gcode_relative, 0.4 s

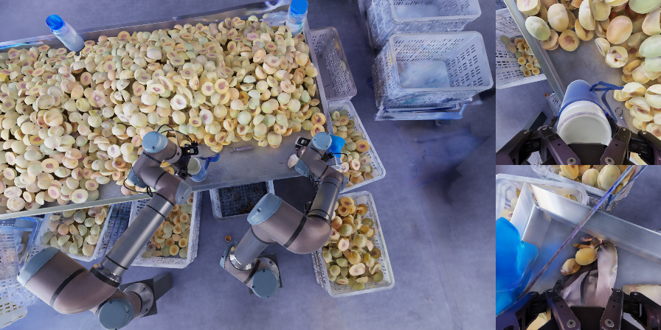R 541 -678 17, 8 -10 -99, -36 92 -12, 70. L 540 -86 213, -12 -23 -97, 89 -46 0, 83. Camera 248 -282 1354, 21 -4 -98, -19 -98 0

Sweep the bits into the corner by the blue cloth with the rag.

T1 G91 G1 X0.6 Y-3.8 Z0.0 A0.1 B0.2 C0.8 S69.6
T2 G91 G1 X0.2 Y-3.0 Z-2.7 A0.0 B0.0 C0.0 S42.6
